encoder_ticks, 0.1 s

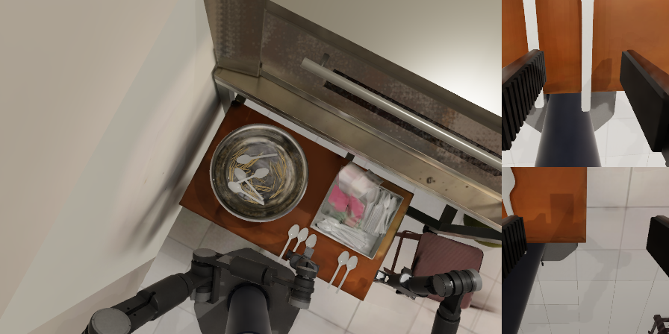R joints -45 71 64 -91 46 134 36, 422 -289 128, -21 0 -98, -1 -100 0, 72. L joints -114 -110 158 -90 -17 110 -76, 361 -22 35, 1 -10 -100, 0 -100 10, 49. Camera 453 240 1517, 8 3 -100, 46 -89 1
1537,2858,2777,1013,2577,3568,2454,72,756,795,3845,1028,1854,3304,1180,49

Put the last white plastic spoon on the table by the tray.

1537,2858,2777,1013,2577,3568,2454,75,753,794,3844,1013,1854,3314,1177,75
